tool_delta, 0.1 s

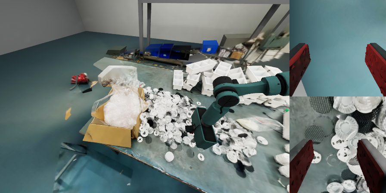R 241 483 185, 0 100 0, 19 0 98, 37. L -725 311 111, -73 68 6, 67 70 25, 46. Base. Camera 600, 0 72 70, 100 0 0

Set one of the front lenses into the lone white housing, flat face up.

R500500500500500500499 L500500500500500500498 B500500500
